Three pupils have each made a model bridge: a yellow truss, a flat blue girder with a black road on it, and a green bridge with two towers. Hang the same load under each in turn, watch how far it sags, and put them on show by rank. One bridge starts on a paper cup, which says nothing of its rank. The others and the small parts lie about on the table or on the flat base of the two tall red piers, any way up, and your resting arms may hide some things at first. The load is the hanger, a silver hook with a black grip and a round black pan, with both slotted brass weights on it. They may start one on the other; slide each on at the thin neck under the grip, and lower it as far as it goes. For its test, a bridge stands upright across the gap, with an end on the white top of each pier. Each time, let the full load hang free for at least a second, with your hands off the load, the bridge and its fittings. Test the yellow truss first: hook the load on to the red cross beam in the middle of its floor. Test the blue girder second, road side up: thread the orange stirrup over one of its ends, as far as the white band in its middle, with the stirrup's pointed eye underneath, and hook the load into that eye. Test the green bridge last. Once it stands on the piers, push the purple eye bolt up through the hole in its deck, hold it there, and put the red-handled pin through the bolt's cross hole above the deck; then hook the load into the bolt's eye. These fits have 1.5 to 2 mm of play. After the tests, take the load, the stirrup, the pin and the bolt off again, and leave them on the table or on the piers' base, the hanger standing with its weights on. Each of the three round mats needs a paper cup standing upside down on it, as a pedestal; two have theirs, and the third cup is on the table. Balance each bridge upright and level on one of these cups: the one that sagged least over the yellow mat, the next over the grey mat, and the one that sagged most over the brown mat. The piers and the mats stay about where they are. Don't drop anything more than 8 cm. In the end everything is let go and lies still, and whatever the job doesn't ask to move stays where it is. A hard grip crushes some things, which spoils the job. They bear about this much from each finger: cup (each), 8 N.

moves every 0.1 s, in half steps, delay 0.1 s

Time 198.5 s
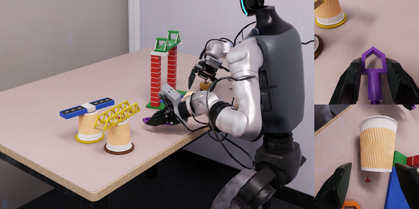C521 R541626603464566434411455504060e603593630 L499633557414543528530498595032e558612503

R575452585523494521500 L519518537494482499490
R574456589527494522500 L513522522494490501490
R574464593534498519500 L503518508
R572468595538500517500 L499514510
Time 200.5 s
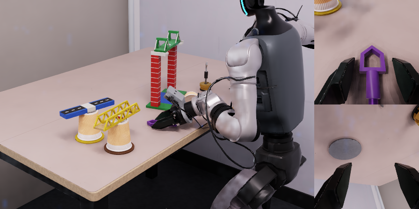C521 R582617659464586535408474470060e635580620 L502639563412545516519501598053e559620514

R521506568544514486500
R521514570542516486500
R516522573540514487500
R512528572538514487500
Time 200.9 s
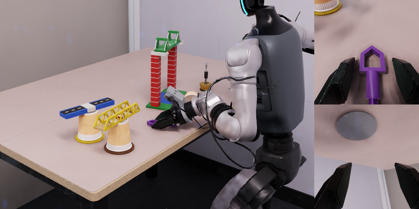C521 R584618669473576559405488472060e634585619 L502638563412545516519501598053e559620514

R512528560530512488500
R510526548522510489500
R510516528511506491500
R510510516507504493500
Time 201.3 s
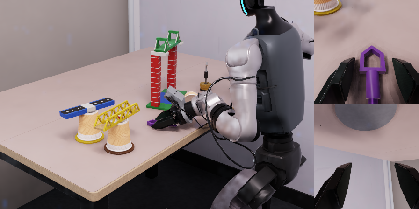C521 R584622680481565574403497477060e630590621 L502638563412545516519501598053e559620514

R509504505503502494500
R507498505
R507498505
R505498505
